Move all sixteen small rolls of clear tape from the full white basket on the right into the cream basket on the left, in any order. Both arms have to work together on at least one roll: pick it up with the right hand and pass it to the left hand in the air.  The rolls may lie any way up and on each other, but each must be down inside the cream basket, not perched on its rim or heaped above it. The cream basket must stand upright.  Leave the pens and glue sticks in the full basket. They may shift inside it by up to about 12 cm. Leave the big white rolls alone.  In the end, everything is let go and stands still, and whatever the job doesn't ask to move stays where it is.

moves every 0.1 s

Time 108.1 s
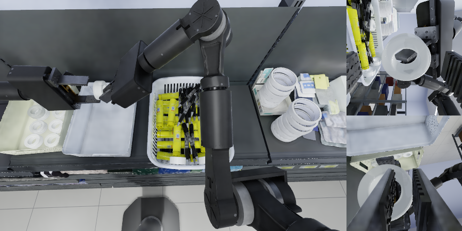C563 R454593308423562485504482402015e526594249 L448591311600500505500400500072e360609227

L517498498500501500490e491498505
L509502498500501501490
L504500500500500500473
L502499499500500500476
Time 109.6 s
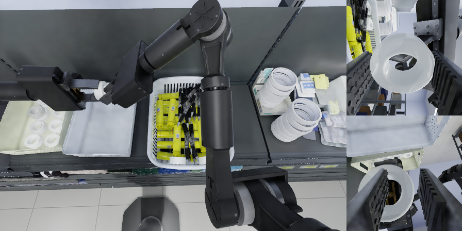C563 R454593308423563485504482402026e528595249 L452591311600500504500400501048e355608229

R516501501e519504502 L485501501e483499502
R534504501501501492500e529500509 L470503504500500509490e467495508
R551509501501501483500 L458505506499499519490
R552507503501500475526 L457503508500499525490
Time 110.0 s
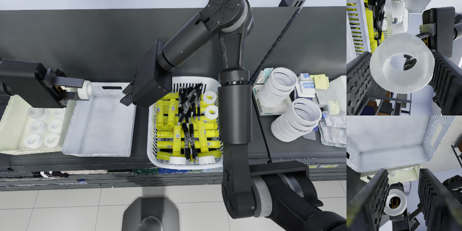C563 R470596308435574486500481402033e537593253 L439592312598517505517402504048e343605233

R549506504501500470526 L461504507501499528490
R547503504501500469511 L462502508501499529490
R547504503501500469500 L463501508501500530490
R547504503501499469500 L463501510501500530490
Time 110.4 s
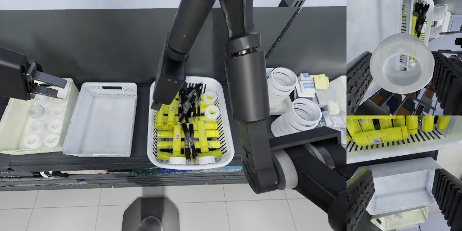C563 R489599309474596487493485401052e545584264 L424595314582557504557418507048e329593245

R547504503501499469500e511478518 L463500510501499529490e488464535
R547505503501500469500e509480515 L463503510501499529490e494465532
R545506502500500469500 L466505509500500529490
R546508502500500469500 L468510508500500529490
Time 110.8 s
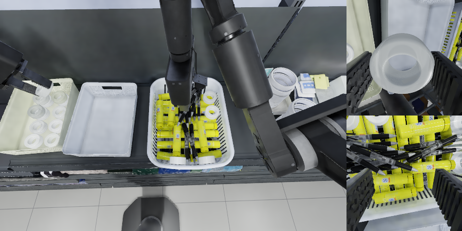C563 R509602311519597489487492401052e550576270 L409598316550586504586450509048e326579258

R545509502500499469500 L469514508500499529490
R546514501500499469500 L474520507499499529490
R547518501500500469500 L478524506499500529490
R538525501500500480500 L486529504500500522490
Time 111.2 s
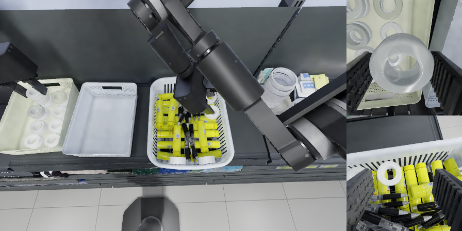C563 R528609312558581491485499401052e554572273 L398608319511599502599489511048e330570267

R529530500500499490500 L491533502500500516490e523509500
R517524499500500496500 L495527500499500508490e518516494
R507518498 L503519497
R502509499 L501509499
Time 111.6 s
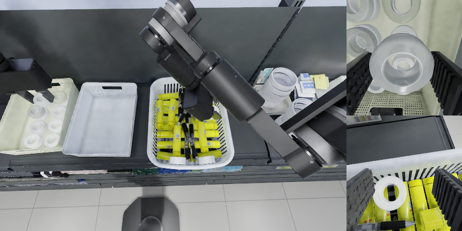C563 R534617312563577492486501401052e558575271 L396617319500600501599500511048e335573266

R501503499 L500502499
hold
hold
R500504501500500500474 L500505500
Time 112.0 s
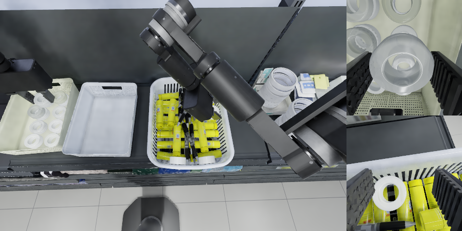C563 R534618312563577492486501401045e558575270 L396618319500600501599500511048e335573266

R500508501500500500474 L500510500
R500513500499500500488 L499516499
R500516501 L499521499e506516490
R500517500 L499523499e508518488
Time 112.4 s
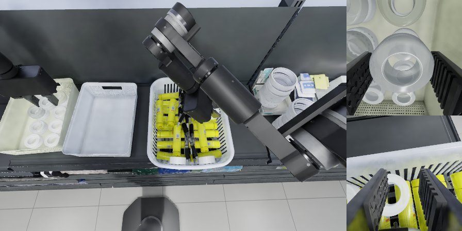C563 R535623313563577491486500401027e557577269 L395624319500600501599500511048e336577264

R500517499 L502523497
R500515499 L501519498
R500512499 L500516499
R500508499 L500511499
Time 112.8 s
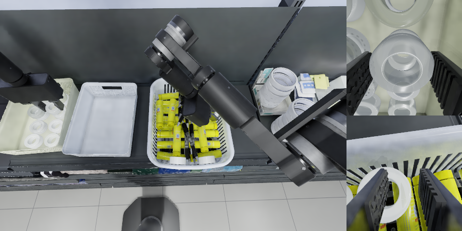C563 R535628313563577491486500401027e557579268 L396631319500600501599500511048e337581261

R500505499 L500507499e506508494
R500502500500500500480 L500503500500500501514e507508495
R500501500500500500480 L502501499500500500509
R500501500500500500491
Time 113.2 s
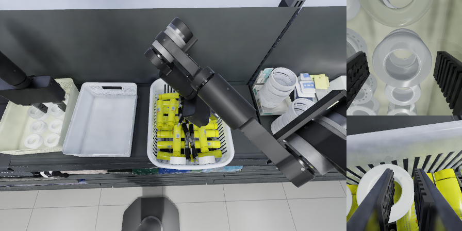C563 R535629313563577491486500401017e556579268 L396633319499600501599501511058e339583260

R500500500500500500491
R500500500500500500491
hold
R500491500 L500492500
R500483500 L500483500
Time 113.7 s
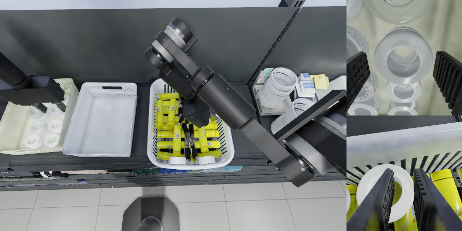C563 R535629312563577491485500401017e556579268 L396632319499600501599501510058e339583260

R499463501 L501464500500500499515
R498446501501500501490 L501447501500500499515
R483443503501500513490 L508444502502500486505
R468448502501500524490 L515448501502501474500e491508491
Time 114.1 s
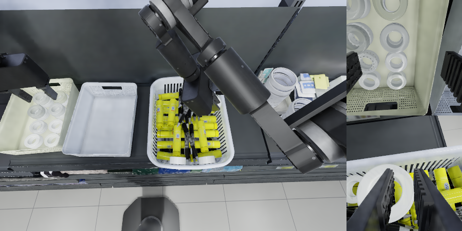C563 R529608312553584490486497401017e557573272 L398611319513599502599487510072e338579262

R458462501501500530490 L515461498501500469500e492520481
R452475501501500533490 L521470497501500467500
R448485500500501535490e477520489 L524478495501500467500
R446491498500501535490e472525484 L527482495501500468500
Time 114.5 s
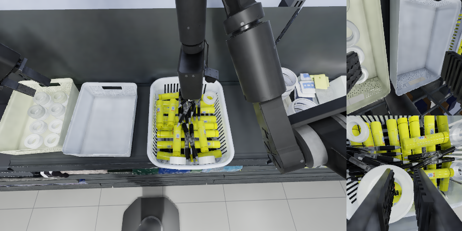C563 R509597312508599490488491401016e551576270 L408598318557582504581442507072e336589253

R443496496499500535490 L529487493500500468500
R444497497499500534490 L532490493500501467500
R444497497499501534490 L533494492500501467500e531533462
R445498497499500534490 L533497492500500468500e537530461
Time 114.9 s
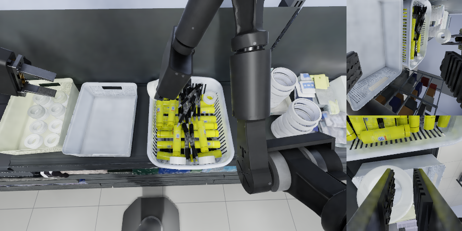C563 R485595311459590488495484401016e540587261 L421593315589545505545411502072e345601240

R444498496499500534490 L536498492499500467500
R444498496499501534490e463525465 L536500492499501467500
R447498496499500525490e466516472 L538501492499501474500
R451499495499500516490 L541501491498500482500
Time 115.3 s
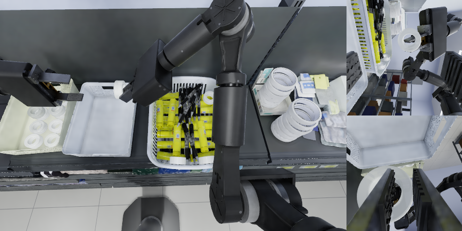C563 R463594309426566487501482402015e528595250 L436592313600506504506400500072e359608229

R465498497499500507490 L532500493499500491500e509504491
R479498498 L521500495e493502498
R490499499e504500501 L507503496
R497500500e508501502 L502501498
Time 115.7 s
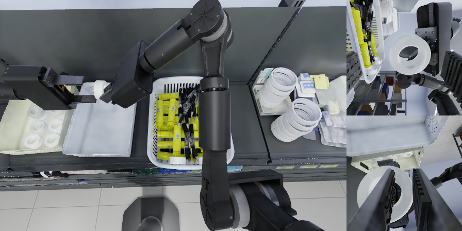C563 R454593308423562486503482402015e524594248 L443592312600500504500400500072e361609227

hold
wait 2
L503498500
L507496499
L512495498
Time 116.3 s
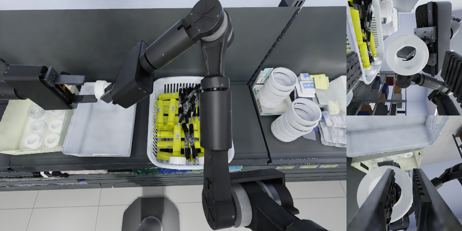C563 R455593308423563486503482402015e525595248 L445591312600500504500400500072e361609227

L516495498e492499504
L517497498e488499505
L513502497
L509500498500501500490
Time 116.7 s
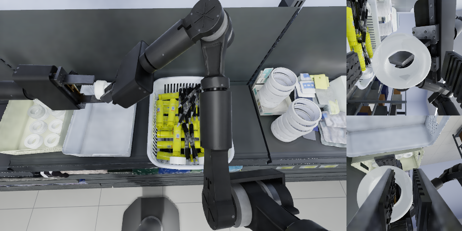C563 R455593308423563486503482402015e525595248 L451590311600500504500400500070e359609228

L507499499500500500490
L504500500500500500473e488499504
L502500499500500500476e484499505
L498502500500500501489
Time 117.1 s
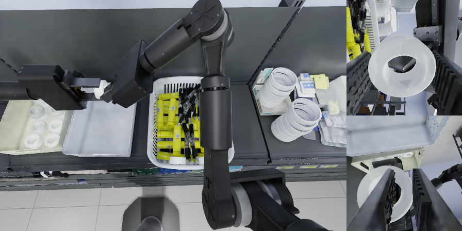C563 R454593308423563486503482402015e525594248 L453590311600500505500400501049e357609229

L499501500500500500492
L500500500500500500492
L500500500500500500492
R501500500500500500514
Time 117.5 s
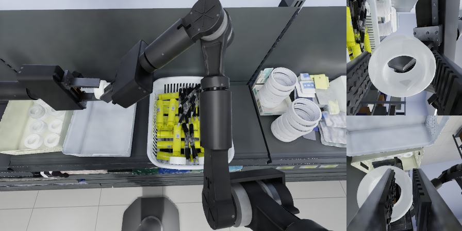C563 R454593308423563486503482402018e525594248 L453590311600500505500400501049e356609229

R501500499500500501512
R508500501500500500505 L492500500
R516501502e519503504 L484500499e482500501
R534504506501499492500e531498514 L467503499500500508490e465498503
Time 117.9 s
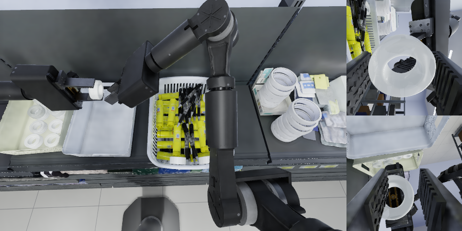C563 R459594308425564485503481402027e530594250 L448590310600502504501400501049e351608230

R550508509502498484500 L452506498500500516490
R552506513503498476525 L449504499500499524490
R550506513504498470525 L452505498500499529490
R547503513504497469511 L453503498501499530490
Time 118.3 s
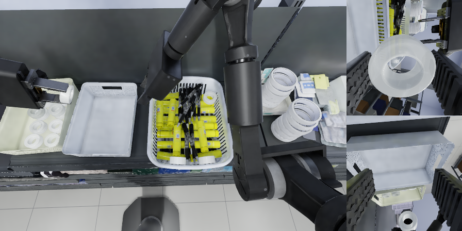C563 R480598313453587487501485401051e541587261 L429593309593536505536407505049e332602235

R546503512504497469500 L453503499501499531490
R547504513504497469500 L453502499501499531490e471468530
R547504513503497469500 L453501499501500530490e478467530
R547504513503497469500e508475516 L455503499500500529490
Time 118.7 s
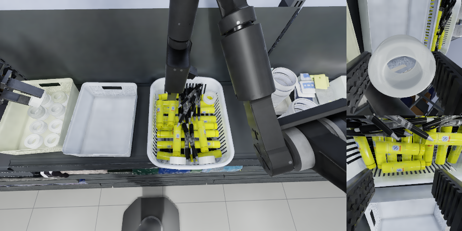C563 R500600319498600492499492400051e548575271 L410595306568574504573432508049e319589246

R546505512503497469500e506479513 L454505499500499530490
R543507511503497470500 L456509499500499530490
R544509511503496469500 L457513500500499530490
R546514511502496469500 L462521499500500530490
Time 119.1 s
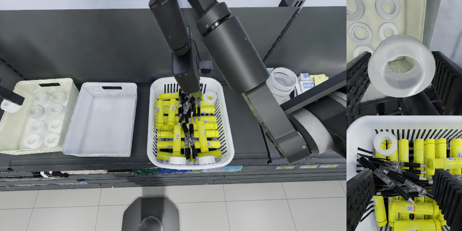C563 R519605324542591498501498400051e551568275 L391601305529596503595471510049e315577256

R546518511502497470500 L465527499500500530490
R537524509502498480500 L476533498499500522490
R528530506501499490500 L485536499499500514490e510512496
R516525502499500496500 L493528499500500506490e508517491
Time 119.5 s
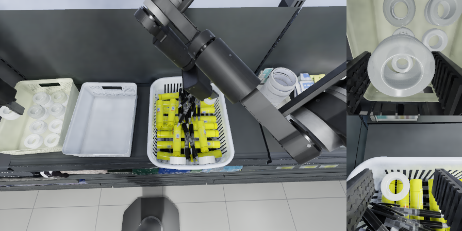C563 R533614329563577503503501400051e553568275 L381614305500600502599500511049e317575259

R507518499 L500519497
R501509499e498508495 L500509498
R500503499e499507496 L500503499
R499502499
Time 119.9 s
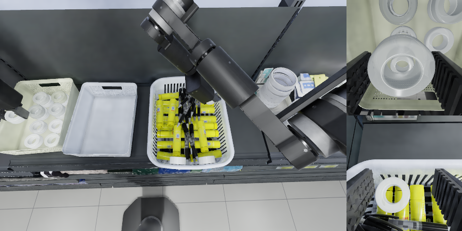C563 R535617329564577502502500400051e554571274 L381617304500600501599500511049e318578257

hold
hold
hold
R499504499500500501474 L500505500
R499509498500500501474 L499510500
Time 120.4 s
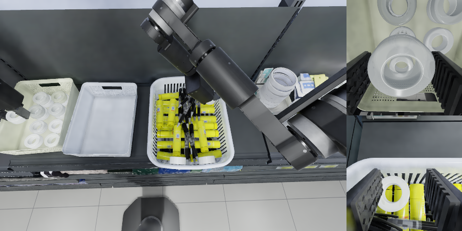C563 R534618329564577502503500400033e553571273 L382618304500600502599499511049e318579256

R500514498500500500488 L499517499
R500516498 L499522499e505516489
R500517498 L499524498e507518488
R499517499 L501525497
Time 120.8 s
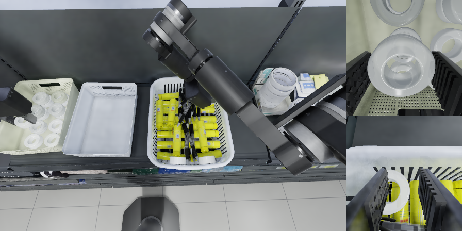C563 R534625328564577502503500400026e553574272 L381627304500600502599500510049e319583252

R500515499 L501520498
R500512499 L500516499
R500508499 L500511499
R500505499 L500507499e507509494
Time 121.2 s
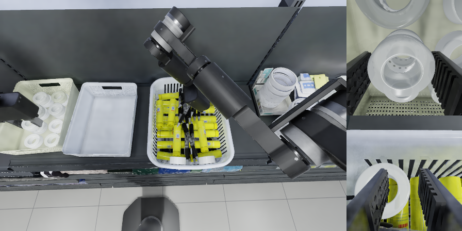C563 R534629328564577502503500400026e552575270 L381633304500600502599500511049e319586250

R500503500500500500481 L500504500500500500514e507508495
R500501500500500500481 L502502499499499500508
R500500500500500500492
R500500500500500500493
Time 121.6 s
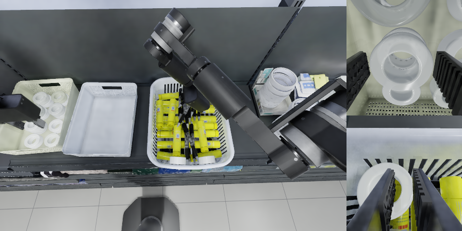C563 R534629328564577502503500400015e552575270 L381634304499600501599501511058e321588249

R500501500500500500493
hold
R500491500 L500491500
R500482500 L500482500
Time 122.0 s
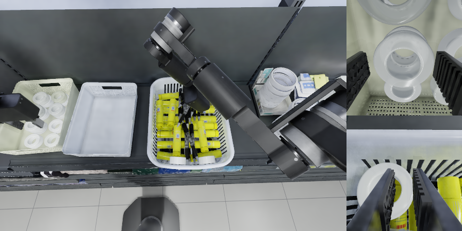C563 R534629328564577501502500400015e552575270 L381633303499600500599501511058e321587250

R499463499 L501462501501500499515
R498446501500500501490 L501446501501500499515
R483444499501500513490 L510440504501501488505
R468448495502500524490 L519440504502501476500e502500499
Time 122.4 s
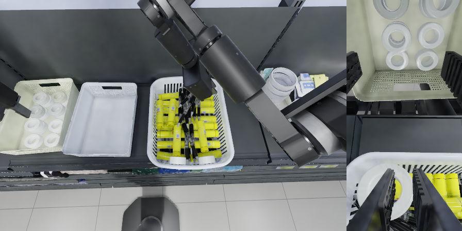C563 R528608326553585501503499400015e554570274 L384610304511599501599489510072e322583254

R458462493502500530490 L525452504502500470500e503514487
R451476491501500533490e487517492 L533465503502501466500
R448487488500500534490e480526485 L537476503501501466500
R445493486499500535490 L540483502500500467500
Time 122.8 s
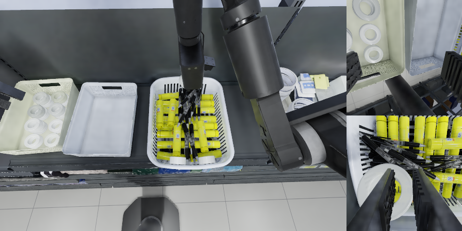C563 R508597321508600500503500400015e550575271 L398595306557582504582443507072e325591246

R445497485499500535490 L543490501500500466500
R444498485500501535490 L545495501500501466500
R444499485499501534490 L545499501499501466500e542535463
R445499485499500534490 L546500501499500466500e549531463
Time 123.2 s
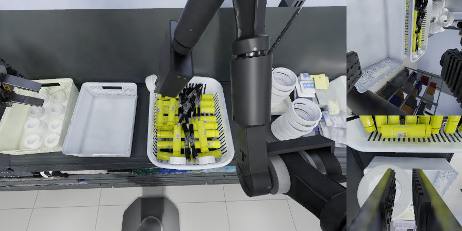C563 R485595315459591499503500400014e540588260 L417592307589545505545411502072e337603234

R444499484499500534490 L548500501499500466500
R444500483499500534490e462531455 L548501501499501466500
R448500484499500525490e466521463 L547501501499501475500
R452500485498501515490 L547501502498500484500
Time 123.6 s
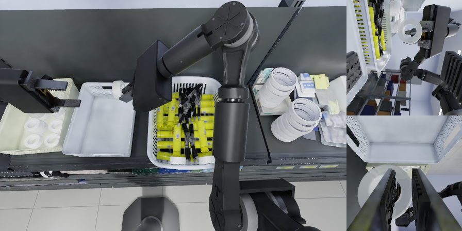C563 R463595309426567498503500400014e529599244 L435593309600505504505400500072e355610225

R466499490499500507490 L535498501499500492500
R478499493 L523499500e501499503
R490500497e507501501 L510499500e492499504
R497500498e510501503 L502502498
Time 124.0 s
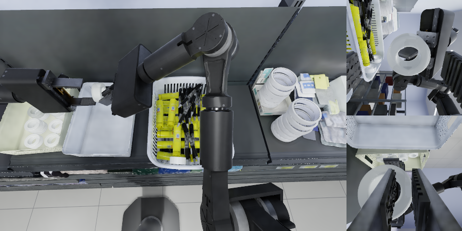C563 R454593306422563497503499400014e524599241 L444592310600500505500400501072e359610225

R502502500
hold
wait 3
L506499499
L513498498
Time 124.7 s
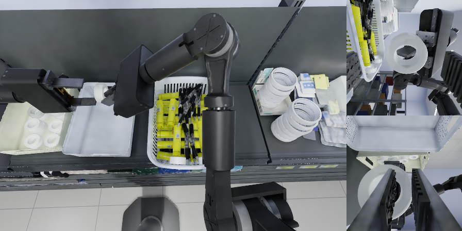C563 R455594306423564497503499400014e526600241 L445592310600501505500400501072e359610225

L518497498
L521497498e497498505
L517498498500501499490e490498506
L509502498501501500490
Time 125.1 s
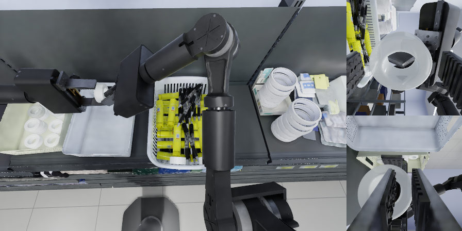C563 R455594306423564497503499400014e526600241 L452591309600499504499400501066e359610226

L504501500501500501473
L502500500500500500476
L500500500500500500490e489499503
L500500500500500500493e489499504
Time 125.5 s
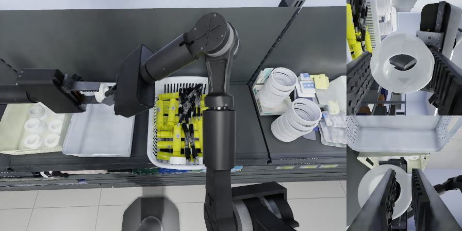C563 R455594306423564498503499400014e526600242 L453591309600500505500400501048e358610227

L499502499500500501493
L500500500500500500493
hold
hold
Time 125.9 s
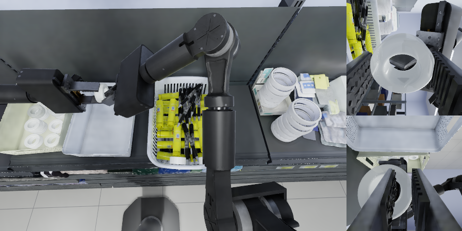C563 R455594306423564497503500400014e526600242 L453591309600500504500400501048e357609227

hold
hold
R500500500500500500514
R500500500500500500513 L500500500
R508501499500500500506 L492501500
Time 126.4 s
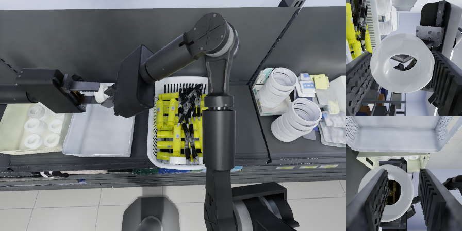C563 R455594306423564497503499400026e528600242 L452591309600500504500400501048e355609227

R516501498e522505503 L484500500e482500501
R533503493504492499500e536505507 L470503500500500509490e465497505
R549508490508484497500 L458506499500499519490
R551507491510479497531 L457504500500499525504
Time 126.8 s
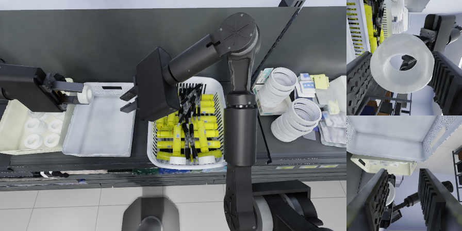C563 R469595302424565489520507402034e540601245 L440592308598517505517402504048e343607230

R547507491512474497531 L461504500500499528500
R545507491513473497516 L463502500501500530490
R545507491512473497500 L463501500501500530490
R545506490512473497500 L463500501501499529504e479469533
